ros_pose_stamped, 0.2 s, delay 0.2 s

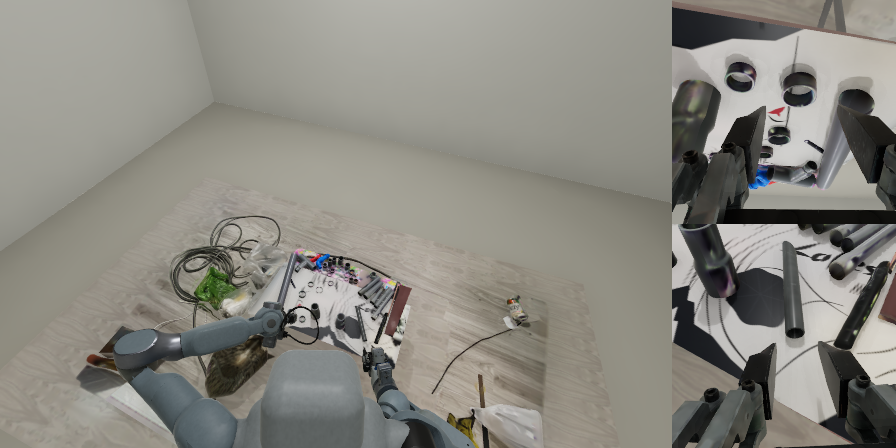R 352 -184 52, 81 13 -58, 15 -99 0, 31. L 476 140 66, 49 -9 -87, 17 98 0, 51. Camera -88 -18 1243, 68 -3 -74, 0 -100 3
right_pose: {position: {x: 0.3516, y: -0.1843, z: 0.0516}, orientation: {x: -0.885, y: -0.069, z: -0.459, w: 0.036}}
right_gripper: {position: 0.0311}
left_pose: {position: {x: 0.4761, y: 0.1402, z: 0.0665}, orientation: {x: 0.084, y: 0.962, z: -0.023, w: 0.258}}
left_gripper: {position: 0.0508}

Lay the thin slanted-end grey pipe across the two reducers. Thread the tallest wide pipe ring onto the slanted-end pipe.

right_pose: {position: {x: 0.3554, y: -0.1836, z: 0.0492}, orientation: {x: -0.885, y: -0.070, z: -0.459, w: 0.036}}
right_gripper: {position: 0.0298}
left_pose: {position: {x: 0.4808, y: 0.1416, z: 0.0648}, orientation: {x: 0.083, y: 0.962, z: -0.021, w: 0.258}}
left_gripper: {position: 0.0515}
